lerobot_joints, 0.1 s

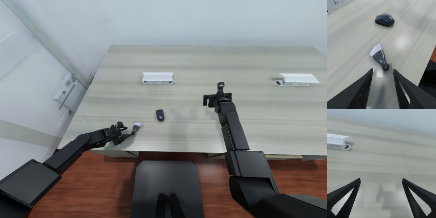R joints -6 9 0 -86 0 0 35, 611 -278 172, 84 -11 -53, -2 -99 16, 99. L joints -2 -42 -28 77 16 -34 -4, 424 253 54, 44 -59 -68, -81 -58 -2, 49. Torso joints 0. Base. Camera 219 27 679, 51 0 -86, 0 -100 0
{"right_j1.pos": -6.2, "right_j2.pos": 8.6, "right_j3.pos": -0.5, "right_j4.pos": -86.2, "right_j5.pos": 0.5, "right_j6.pos": 0.0, "right_j7.pos": 35.1, "right_grip.pos": 99, "left_j1.pos": -1.9, "left_j2.pos": -41.6, "left_j3.pos": -28.1, "left_j4.pos": 77.0, "left_j5.pos": 16.2, "left_j6.pos": -34.5, "left_j7.pos": -4.2, "left_grip.pos": 49, "t1.pos": 0.0, "forward.pos": 0.0, "left.pos": 0.0, "turn_left.pos": 0.0}

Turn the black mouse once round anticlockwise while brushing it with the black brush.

{"right_j1.pos": -6.2, "right_j2.pos": 8.6, "right_j3.pos": -0.5, "right_j4.pos": -86.2, "right_j5.pos": 0.5, "right_j6.pos": 0.0, "right_j7.pos": 35.1, "right_grip.pos": 99, "left_j1.pos": -12.0, "left_j2.pos": -36.2, "left_j3.pos": -21.3, "left_j4.pos": 81.4, "left_j5.pos": 18.0, "left_j6.pos": -19.7, "left_j7.pos": -2.5, "left_grip.pos": 50, "t1.pos": 0.0, "forward.pos": 0.0, "left.pos": 0.0, "turn_left.pos": 0.0}
